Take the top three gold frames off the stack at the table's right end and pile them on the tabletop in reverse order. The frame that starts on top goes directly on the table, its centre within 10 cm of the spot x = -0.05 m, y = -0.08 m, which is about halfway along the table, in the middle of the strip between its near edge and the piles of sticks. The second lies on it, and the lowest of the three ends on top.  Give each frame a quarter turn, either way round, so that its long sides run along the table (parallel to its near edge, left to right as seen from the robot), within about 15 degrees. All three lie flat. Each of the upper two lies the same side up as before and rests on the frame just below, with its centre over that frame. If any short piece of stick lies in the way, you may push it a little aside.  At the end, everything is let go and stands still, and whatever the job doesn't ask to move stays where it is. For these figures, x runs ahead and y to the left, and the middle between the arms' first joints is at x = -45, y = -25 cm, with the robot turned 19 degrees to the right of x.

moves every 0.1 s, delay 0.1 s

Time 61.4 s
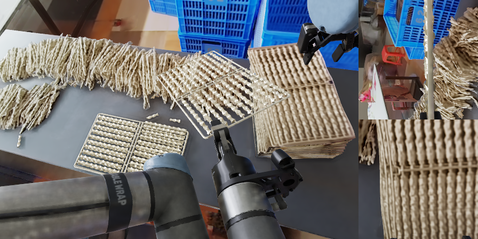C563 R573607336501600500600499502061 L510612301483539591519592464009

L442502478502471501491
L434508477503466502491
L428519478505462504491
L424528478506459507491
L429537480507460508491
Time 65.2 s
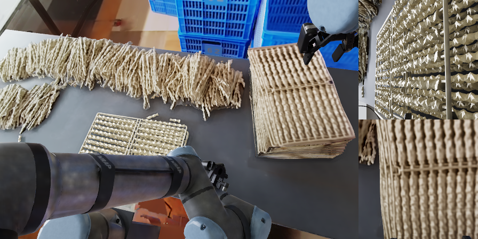C563 R573607336501600500600499502061 L472673288427550547551585488036

L521505496498500490500
L533502492499500494500
L543500490
L544490489
L541480490
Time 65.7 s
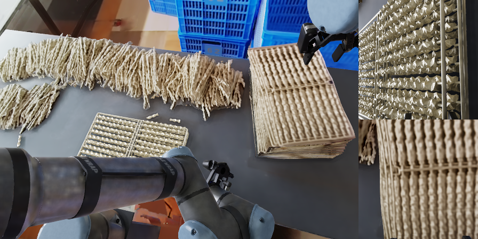C563 R573607336501600500600499502061 L477675287433558546560579486036

L536460491499500499500
L532443492
L527429493499500498500
L524421494499500497500
L519428495499500497500
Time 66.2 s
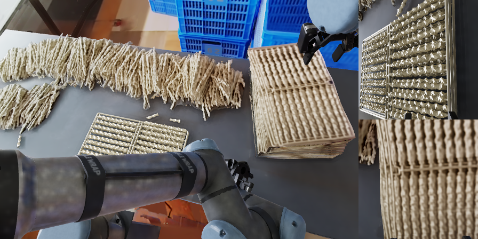C563 R573607336501600500600499502061 L488665284434559546560579485036

L514437497
L509456498
L506471499
L503484499
L502491500
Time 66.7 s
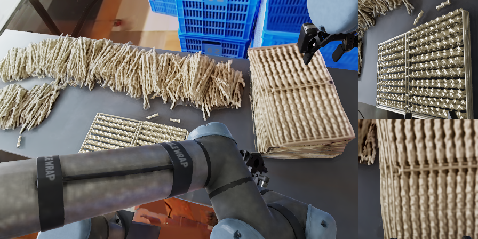C563 R573607336501600500600499502061 L493646283435561545562577485036

L501495500
L501497500
hold
hold
hold
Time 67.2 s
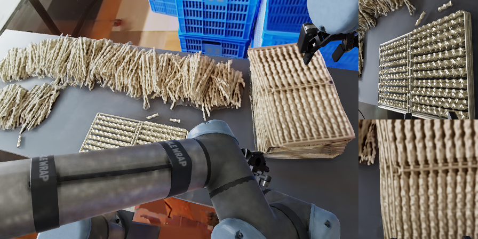C563 R573607336501600500600499502061 L493645283435561545562577485036

hold
hold
hold
hold
hold
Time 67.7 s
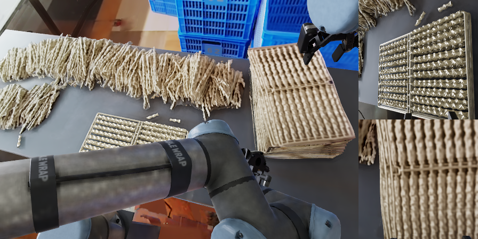C563 R573607336501600500600499502061 L494644283435561545562577485036

hold
hold
hold
hold
hold
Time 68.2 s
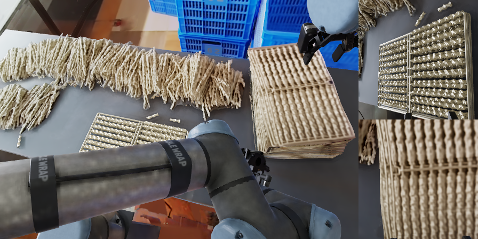C563 R573607336501600500600499502061 L494644283435561545562577485036

hold
hold
hold
hold
hold
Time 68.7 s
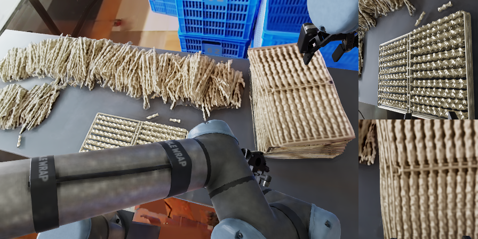C563 R573607336501600500600499502061 L494645283435561545562577485036

done
